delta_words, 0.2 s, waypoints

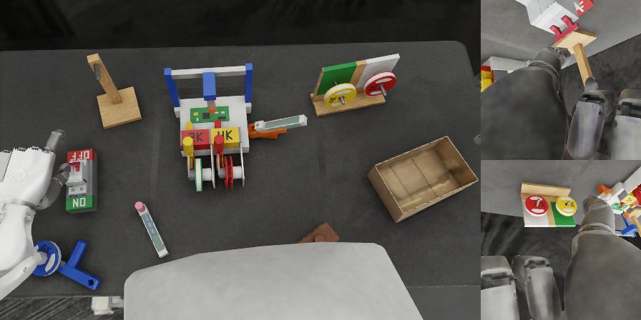R 397 555 303, -21 95 23, -28 17 -94, 96, tips -53 -41 201, -54 -153 198, -16 -72 106, 1 -77 95, 21 -84 84. L -345 714 294, -7 80 60, -13 -60 79, 36, tips -46 73 199, -45 119 199, -17 71 105, 1 78 96, 18 81 87. Camera 840, 0 93 37, 100 0 0

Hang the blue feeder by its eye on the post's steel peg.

R tipaway 0 L right 23 near 2 tipnear 3 ccw 3 tipright 6 close 1i500500500
